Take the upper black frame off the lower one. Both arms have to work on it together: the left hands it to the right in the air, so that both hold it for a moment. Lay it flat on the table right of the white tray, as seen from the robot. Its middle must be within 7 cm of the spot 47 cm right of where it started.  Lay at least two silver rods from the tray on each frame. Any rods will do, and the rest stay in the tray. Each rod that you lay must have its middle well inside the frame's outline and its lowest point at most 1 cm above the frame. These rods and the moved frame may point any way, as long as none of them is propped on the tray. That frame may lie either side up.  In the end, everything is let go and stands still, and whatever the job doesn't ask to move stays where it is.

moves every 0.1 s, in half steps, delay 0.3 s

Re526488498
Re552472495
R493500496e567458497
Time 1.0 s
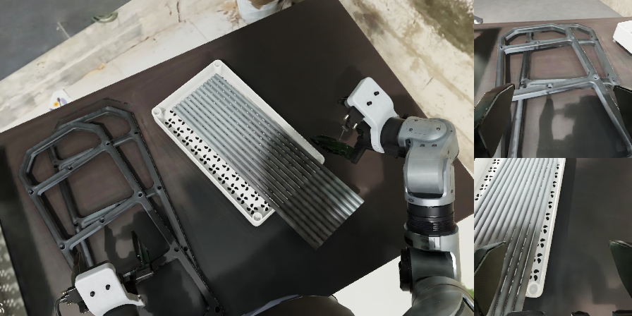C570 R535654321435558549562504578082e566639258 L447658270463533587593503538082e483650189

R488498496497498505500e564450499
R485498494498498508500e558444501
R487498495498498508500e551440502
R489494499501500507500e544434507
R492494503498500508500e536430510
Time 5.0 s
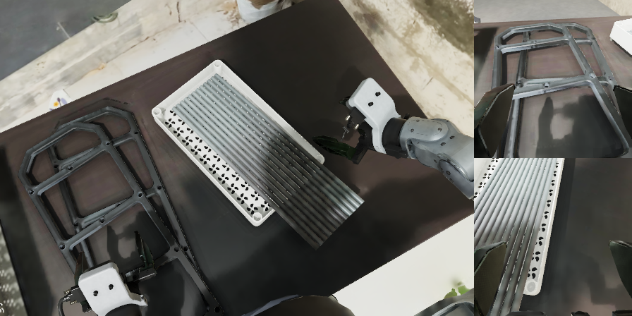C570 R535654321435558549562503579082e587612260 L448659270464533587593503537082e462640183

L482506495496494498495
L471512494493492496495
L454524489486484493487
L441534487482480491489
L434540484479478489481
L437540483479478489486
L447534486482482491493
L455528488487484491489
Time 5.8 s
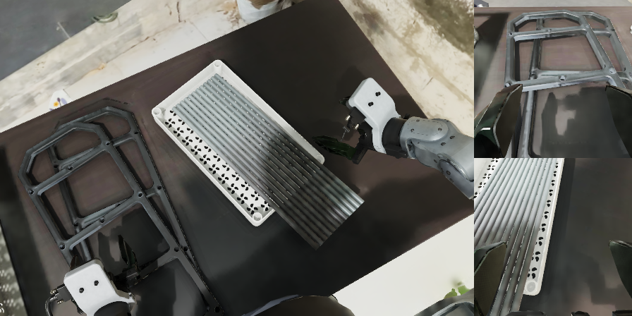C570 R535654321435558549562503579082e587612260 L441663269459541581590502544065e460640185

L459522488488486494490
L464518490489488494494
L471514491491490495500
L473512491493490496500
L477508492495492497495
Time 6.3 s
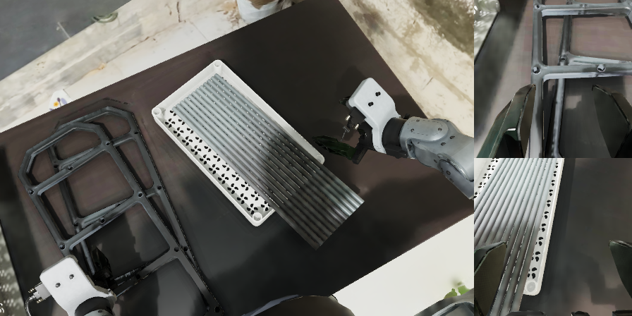C570 R535654321435558549562503579082e587612260 L432670267454553571584501554046e458641188

L476506494495492497495
L476506494495494497500
L478506495495494497500
L482504495
L488500498
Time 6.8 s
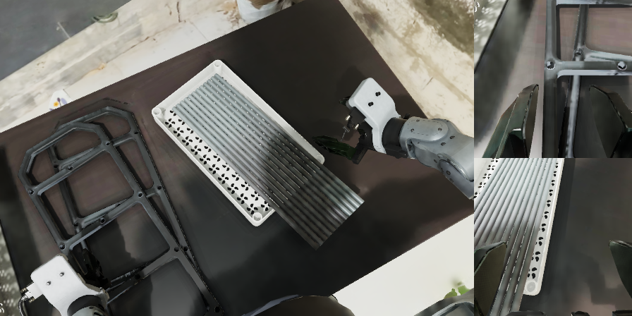C570 R535654321435558549562503579082e587612260 L428672265453558566582501558042e457641190

L491496500
L491494500
L491494500
L491494500
L491496500
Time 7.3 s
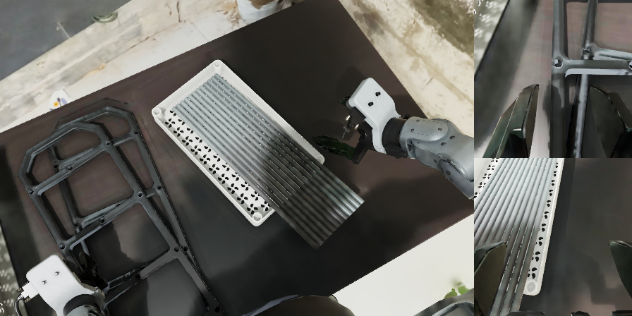C570 R535654321435558549562503579082e587612260 L427674265452560564581502559041e457640191

L491494500
L494496499
L494496499
L496496500
L496498500
L496498500
L496498500
L496496500
L496498500
L496498500
L496498500
L496498500
L493508505
L490518511
L492522511
L496520507
L498516504
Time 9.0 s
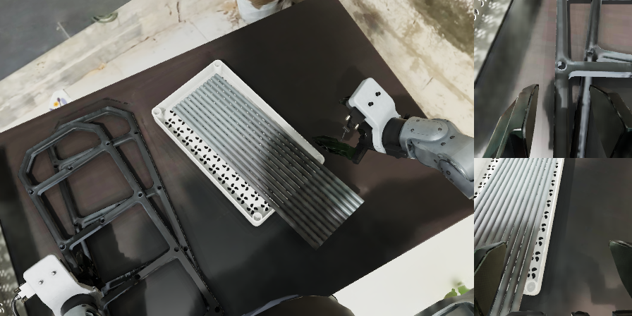C570 R535654321435558549562503579082e587612260 L425674265452560563580502560041e457641191

L501516503
L504518502
L503516504
L501516503
L501512503
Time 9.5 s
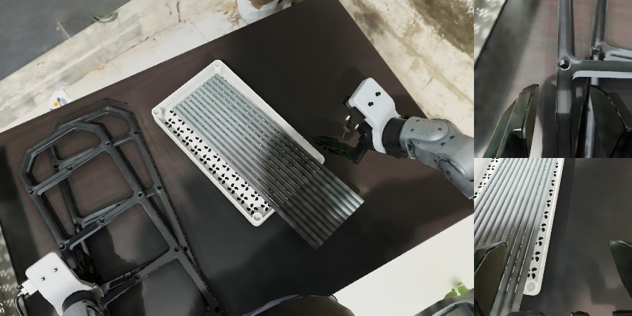C570 R535654321435558549562503579082e587612260 L424678266451561563580501560041e457642193

L504506502501502503460
L505502503501502503460
L504502502501502503473
L504502502500502500487
L504502502500502500487
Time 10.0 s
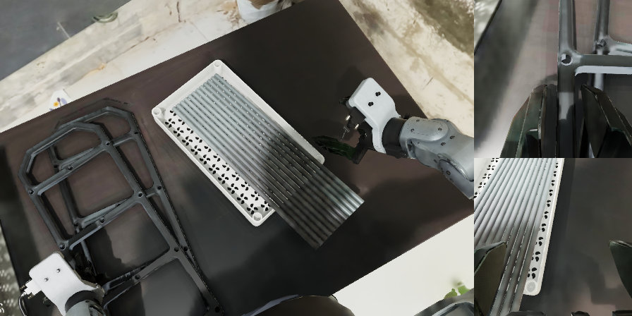C570 R535654321435558549562503579082e587612260 L424680266451560563580502560021e458642193

L504502502500502500487
L504502502
L504502502
L504502502
L504502502
L504502500
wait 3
L502484501
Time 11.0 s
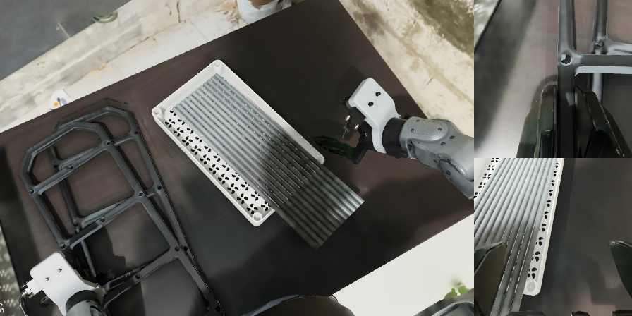C570 R535654321435558549562503579082e587612260 L424680266451560564580502559014e458642193

L502466501
L498438504
L493418505
L495426506
R484502496496506498500 L512436524503502499490
R469502495496512495500 L524442540501504498490
R464502490496512495500 L527450543
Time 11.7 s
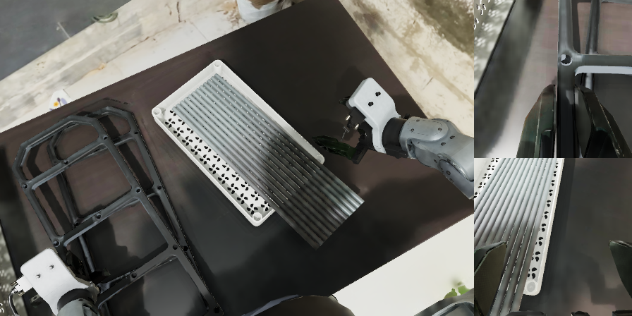C570 R535654321435558549562503579082e586612260 L424670267452560564581503558014e455640194

R451510481491516495487 L540476545499506497490
R439510479490520493487 L547494554499508497490
R428514474488522494493 L550500560499510497490
R429518472487524491490 L544500559498508499490
R428520469486524488490 L544500559497506501490
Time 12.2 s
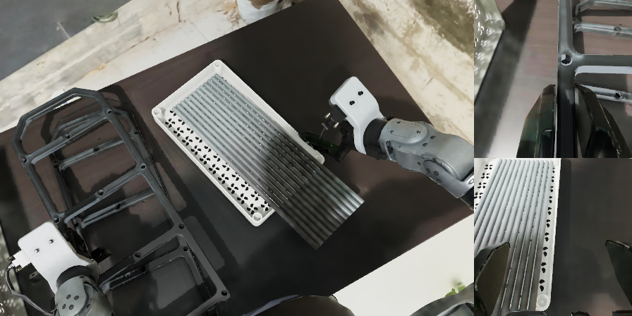C570 R528653321442560555569502572074e584614263 L430661276453559566583502556014e453640201

R425518470487524486494 L543500561498506504490
R429520468487522486491 L545502562498508504490
R433518472489524487492 L544500563498508504490
R435518473489522487495 L545498562499508502490
R451512481492518489495 L537496555
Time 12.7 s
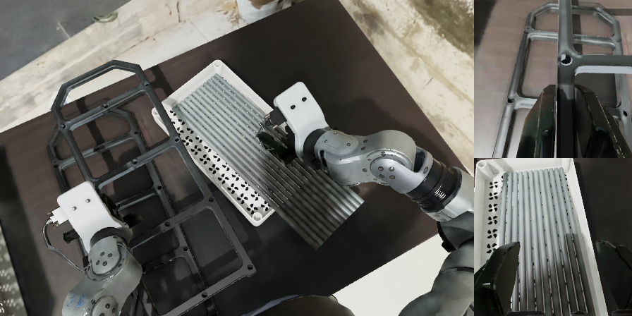C570 R509653318457566562583502555057e570624272 L442661291460560569587501549014e456641216

R465510484495512493500 L530496547501504503490
R478506491497508494500 L523494539
R476502490 L517492532501504503490
R478502491498502499500e467514494 L517490529
R482502491e474516493 L510490521
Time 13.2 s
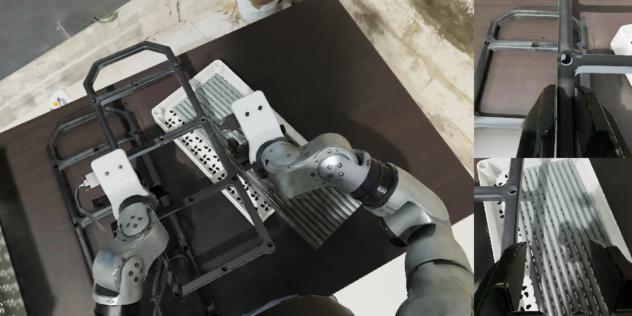C570 R500655315471572563590499543049e556629275 L450662302462561570589503546014e460640226

R488498496 L510490519
R497496501 L510488519
R493498496 L511486522504504500490
R491498495 L511486522504504500490
R491498495 L511486522
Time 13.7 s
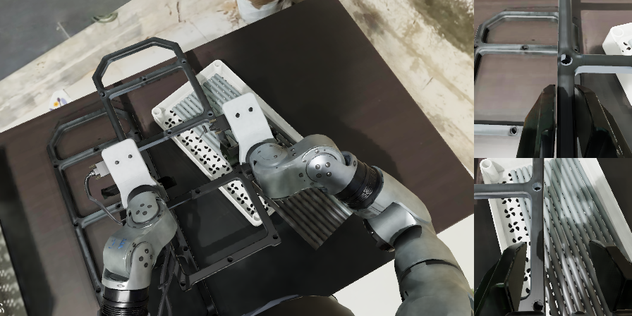C570 R498655314472573563591500541049e552630275 L453663305463561570589503544014e462639229

R491498495 L510486521
R491498495e488510494 L506486514
R491498495e488510494 L502486510
R495498497 L502484510
L502484510
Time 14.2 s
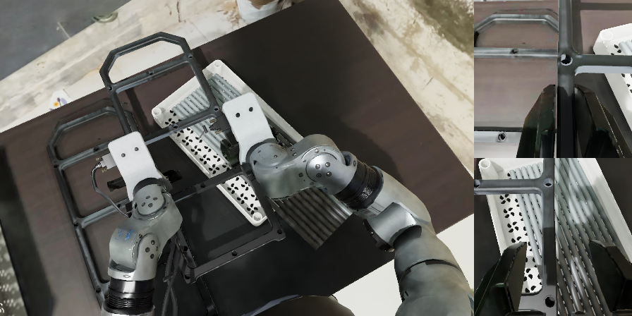C570 R497655314472573563591500541049e552631274 L455663308464561570590503543014e463639231

R496500495 L503484508
R496500495 L503484508
R496500495 L503484508
R496500495 L503484508
R496500495 L503484508
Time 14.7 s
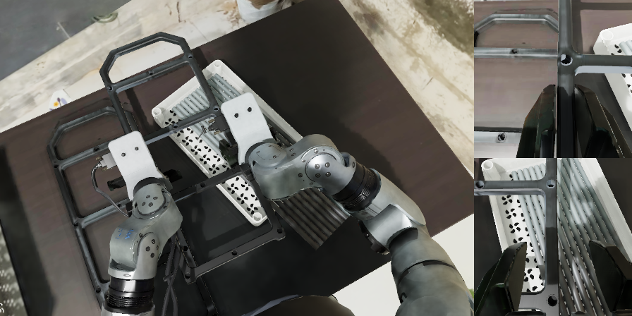C570 R497655314472573563591500541049e551632274 L455663308464562570590503543014e463638231

R496502495 L503486508
R496500495 L502492505
R495500497 L503496504
R495500497
R495502497
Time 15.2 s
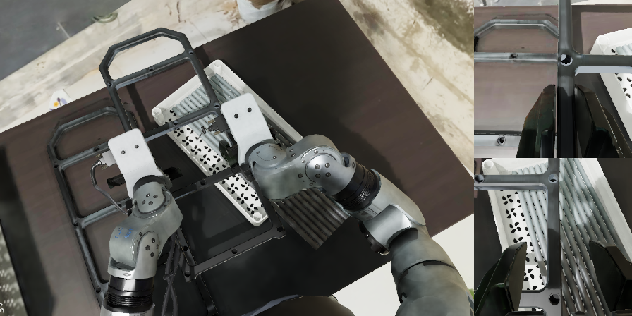C570 R497655314472572563591500541049e551632274 L455661309464560571590503543014e463638232

R496500498
R496500498
R497500496
R497500496
R496500498
R497512496496498498500
R498522495493498496500
R498520495495498497500
R497520494496498495500
R497520494495500497500
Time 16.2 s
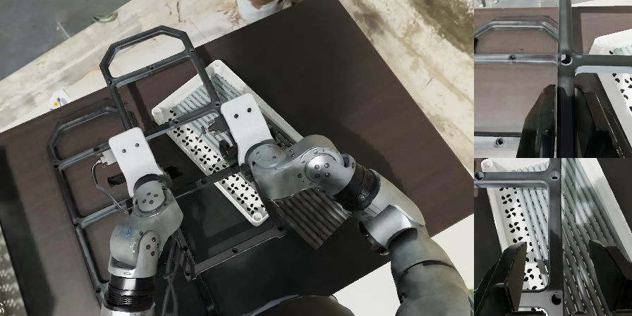C570 R497656314472573562591500541049e551632274 L455661309465560572590502543014e463638232

R497522492493500496500
R498512495
R498514495
R497516494495498497500e490510493
R497518494495500497500e488510494
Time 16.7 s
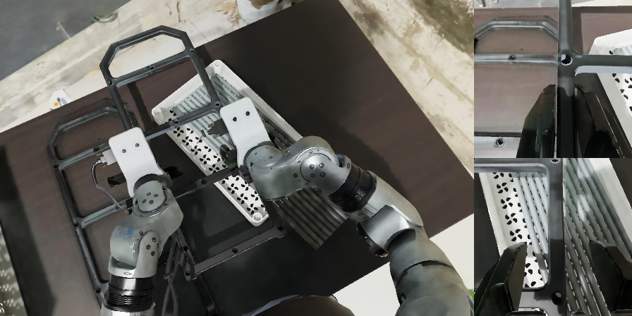C570 R498660313474576559591499541049e550632273 L455661309465560572590502543014e463638232

R497514496
R502506501499500497460
R498504499498498499460
R496502498500498500466
R495500497500498500485
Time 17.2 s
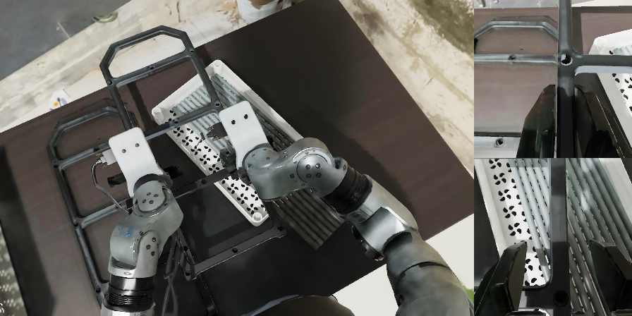C570 R498662313475578557591499541042e549633272 L455661309465560572590502543014e463638232

R495498497500498500487
R495498497500498500487
R493498496499498502487
R494498499
R494498499
R494498499
R494498499
R494498499
R494498499
R495498497
R495498497
R495498497
R496498498
R496498498
R495498497
R495498497
R496498498 L500500500500500500523
R496498498 L500500500500500500523
R495498497 L500502500500500500518
R495498497 L499504497
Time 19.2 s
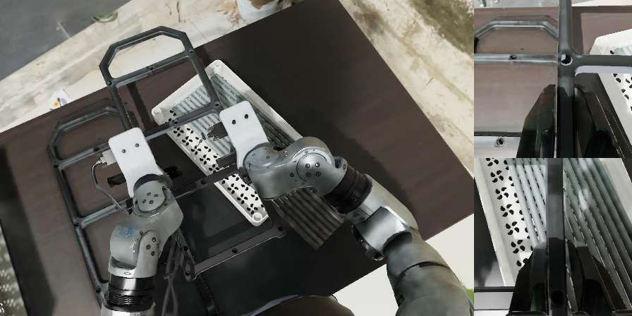C570 R498663313476579557591498541014e549633272 L455661309464560572590503543016e463638232

R496498498 L499504497
R496498500 L499504497
R496498500 L499504497
L500488496
R496498498 L501468494
R496498498 L495454470499500502500
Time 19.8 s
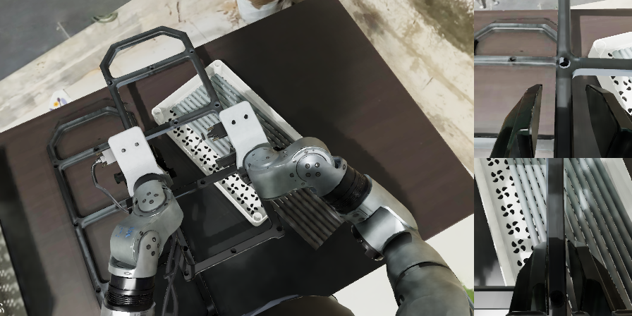C570 R498663313476579556591499541014e549633272 L455660309464559572590502543036e463638232

R496498498 L488450449504500502500
R496498498 L489466456
R510496503503498499490 L491484452504500500500
R526494507 L480502438504498502500
R536494510501496498490 L473508425505498503500
